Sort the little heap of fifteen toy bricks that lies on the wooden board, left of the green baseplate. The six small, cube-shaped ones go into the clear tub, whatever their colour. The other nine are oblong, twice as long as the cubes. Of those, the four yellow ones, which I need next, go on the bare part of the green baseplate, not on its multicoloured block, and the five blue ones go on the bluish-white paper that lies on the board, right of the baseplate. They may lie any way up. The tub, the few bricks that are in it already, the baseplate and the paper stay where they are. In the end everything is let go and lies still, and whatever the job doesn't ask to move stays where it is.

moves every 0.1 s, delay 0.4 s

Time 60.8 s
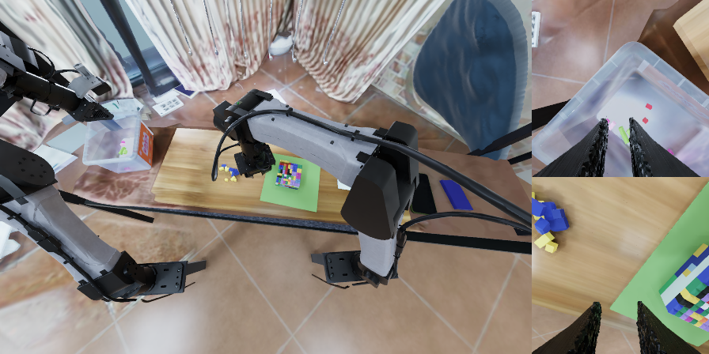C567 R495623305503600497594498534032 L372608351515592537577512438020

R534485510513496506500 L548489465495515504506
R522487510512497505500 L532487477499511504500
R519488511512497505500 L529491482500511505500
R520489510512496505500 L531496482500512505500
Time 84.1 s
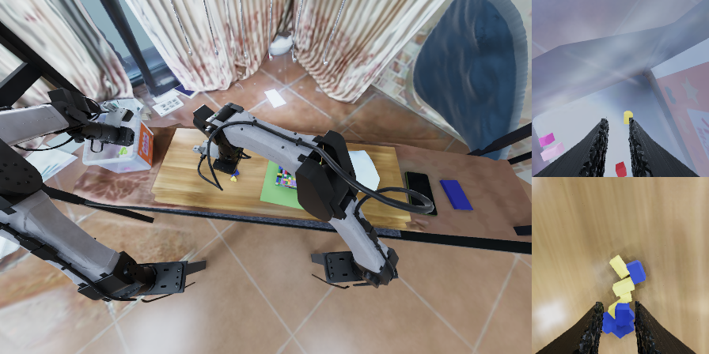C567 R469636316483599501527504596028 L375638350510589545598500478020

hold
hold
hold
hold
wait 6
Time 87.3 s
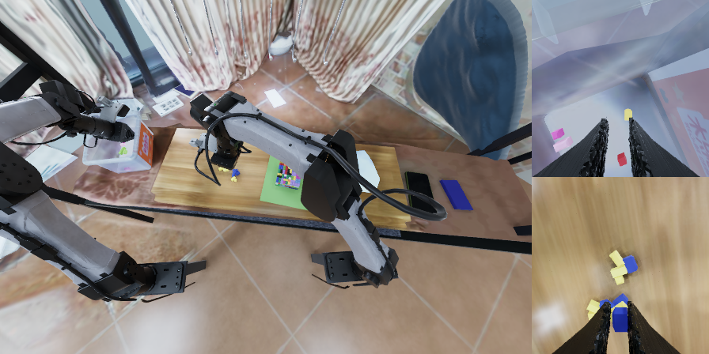C567 R471628316483598501528504596017 L374632350511589543598499478020

R529482499503495503500 L506461487496493499500
R532484499503495503500 L510463482494493499500
R543485497503496502500 L512455482495493499500
R532482501503497503500 L509454488498494501500
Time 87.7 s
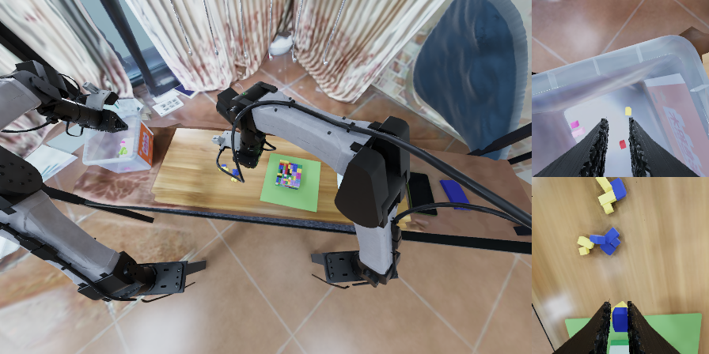C567 R489623314487599498531506595017 L373621352511590543598497481020

R531482501504496503500 L514458483499494501500
R532485499504495503500 L518462477499493501500
R542489494502495502500 L522465472498493501500
R533488497503496502500 L518470477498494501500
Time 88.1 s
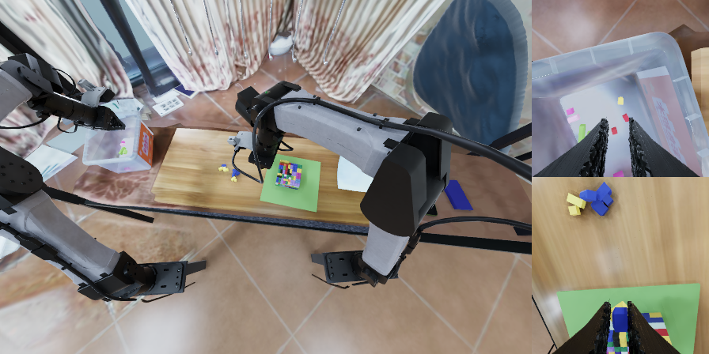C567 R500622314487599497531507595017 L375618349512592537599493485020

R532487499503496502500 L517476477498494501500
R534489497503495502500 L518481475497493501500
R542491494502495502500 L521483470497493500500
R534491496503495502500 L516478479499494502500
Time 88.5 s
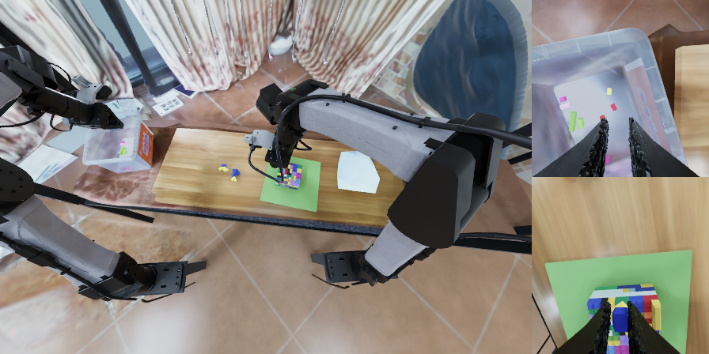C567 R511620314486599498532507595017 L380613344512592536599492488020

R533490497503495502500 L515476481501494502500
R533491496503494502500 L515477480500493502500
R541492493502495502500 L519481475499492502500
R533492494502495501500 L514480483501494502500
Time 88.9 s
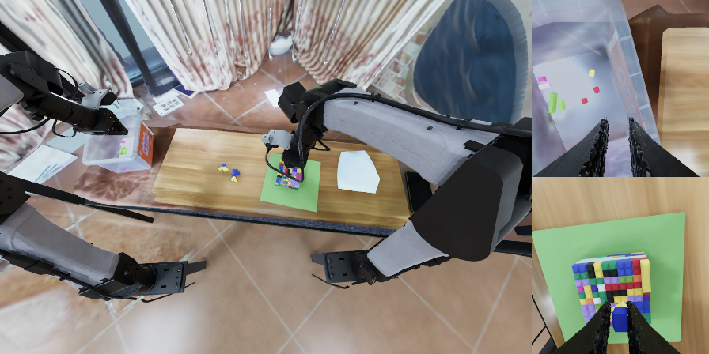C567 R520620313486599498532507595017 L385614338513594532599489492020

R532493494502495501500 L514480482501493502500
R534495492502494501500 L514480481501493502500
R542498489501494501500 L518482477500492502500
R533496492502495501500 L514480483501494503500
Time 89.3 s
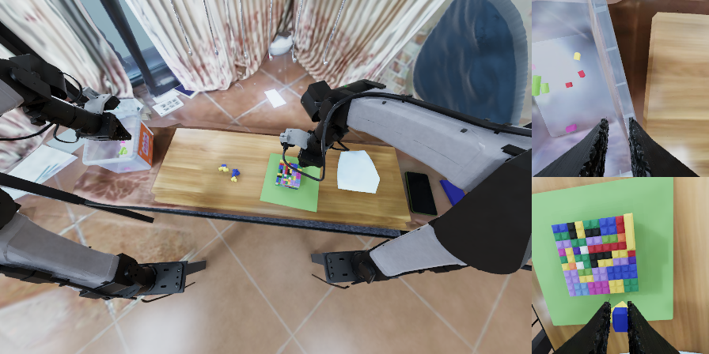C567 R534619314485599499533506594017 L391613332513595529599488496020

R531497493502494501500 L513480483501494503500
R532500492502494501500 L514482481501493502500
R539503490501494501500 L517485475499492502500
R531501493502495501500 L513484481500493502500
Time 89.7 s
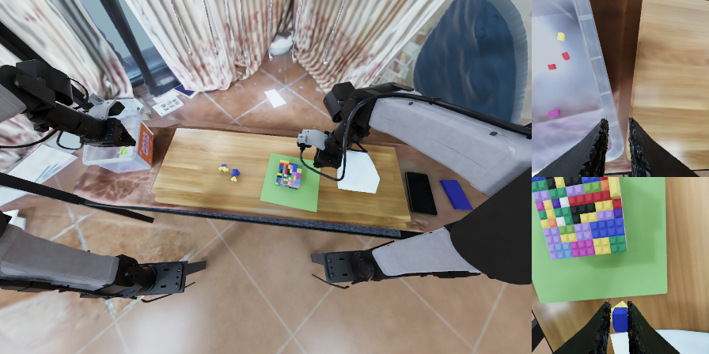C567 R545620314485599500534506594017 L396612326513596526599486500020

R528503494502494501500 L513483482501493502500
R529507493502493501500 L514485478500493502500
R534511491502493501500 L517486473499493502500
R528508493502495500500 L513485480500494502500
